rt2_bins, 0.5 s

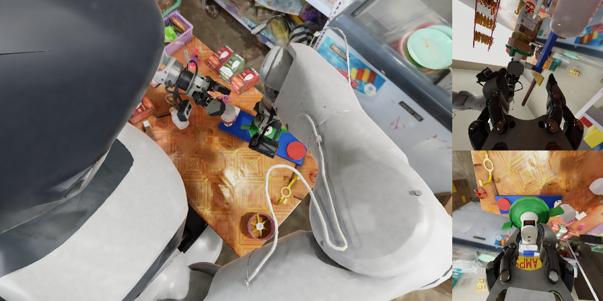R 406 -75 281, 0 0 -100, -34 94 0, 33. L 371 63 272, 37 -87 -33, 79 48 -39, 73. Camera 128 -177 925, 20 19 -96, 71 -71 1

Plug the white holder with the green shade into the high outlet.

0 128 128 128 128 127 128 153 128 128 128 128 128 128 98
